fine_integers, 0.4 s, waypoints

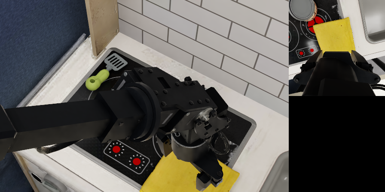R 254 -105 109, 8 -2 -100, -25 -97 0, 56. Camera 30 -191 635, 44 30 -84, 56 -83 0
25403,-10485,10866,31045,-4006,1355,5600

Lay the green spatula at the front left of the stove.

27432,-5117,10004,31146,-3331,973,5600
